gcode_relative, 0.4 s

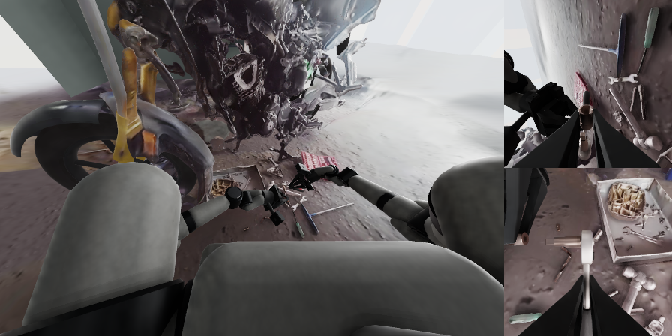R 486 -134 192, -10 81 -58, 99 13 1, 7. L 402 -92 211, 22 -85 -47, -8 47 -88, 14. Base. Camera 67 59 750, 70 0 -71, 0 -100 0

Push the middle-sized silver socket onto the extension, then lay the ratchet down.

T1 G91 G1 X0.0 Y0.4 Z-0.1 A0.0 B0.0 C0.0 S0.0
T2 G91 G1 X7.4 Y-6.4 Z0.9 A0.0 B-0.1 C0.0 S0.0
